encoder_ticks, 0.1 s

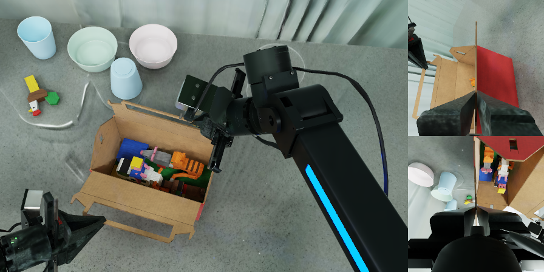R joints 16 114 104 -49 -29 -52, 454 -40 260, 27 58 -77, -95 30 -12, 3. L joints 3 76 30 1 56 -72, 293 122 211, 42 -81 -41, -52 15 -84, 2. Camera 168 6 853, 40 -9 -91, -2 -100 8
2229,3347,3231,1492,1724,1461,3,2077,2913,2391,2063,2686,1226,2

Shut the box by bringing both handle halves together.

2229,3347,3232,1490,1724,1461,0,2077,2914,2391,2065,2687,1226,0
